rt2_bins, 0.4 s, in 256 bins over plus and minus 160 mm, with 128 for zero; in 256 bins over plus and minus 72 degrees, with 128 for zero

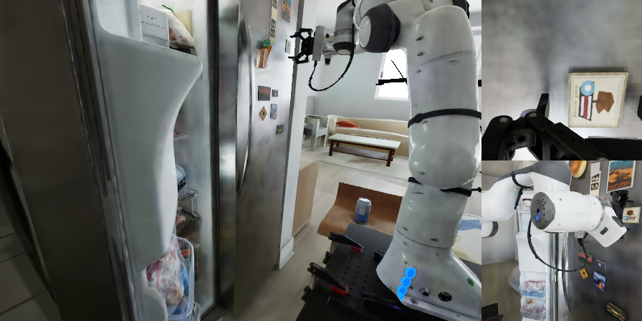R 620 -484 1437, 100 7 0, 0 -1 100, 88. Camera 79 651 1241, 55 -78 -30, -81 -59 3

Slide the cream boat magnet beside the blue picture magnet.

0 128 128 128 128 128 128 0
